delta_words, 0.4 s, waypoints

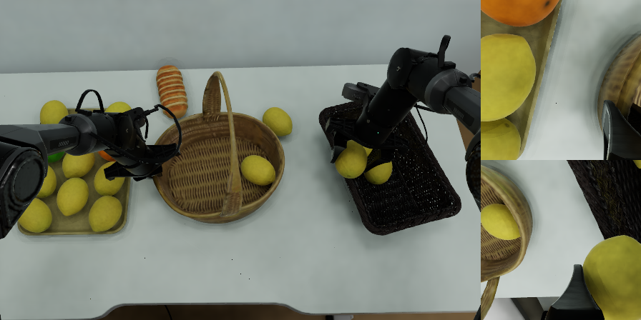R 223 696 373, -19 97 -16, 96 15 -23, 56. L -156 784 388, 16 97 18, 93 -21 29, 7. Camera 849, 2 88 47, 100 -2 0

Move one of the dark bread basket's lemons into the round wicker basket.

R left 164 down 30 near 2 tipnear 2 ccw 15 tipleft 6 close 16 L left 3 down 1 near 1 tipaway 0 close 5
